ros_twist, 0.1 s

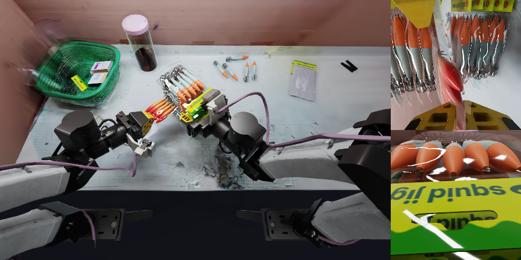R 321 -10 131, 75 64 -13, 65 -76 0, 90. L 289 132 111, 64 -70 -30, -22 20 -95, 5. Camera 51 -5 554, 42 0 -91, 0 -100 0

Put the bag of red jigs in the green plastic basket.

right_twist: {linear: {x: -0.004, y: 0.008, z: 0.000}, angular: {x: 0.02, y: -0.01, z: 0.01}}
right_gripper: {position: 0.076}
left_twist: {linear: {x: -0.058, y: 0.086, z: 0.009}, angular: {x: 0.07, y: 0.13, z: 0.06}}
left_gripper: {position: 0.000}
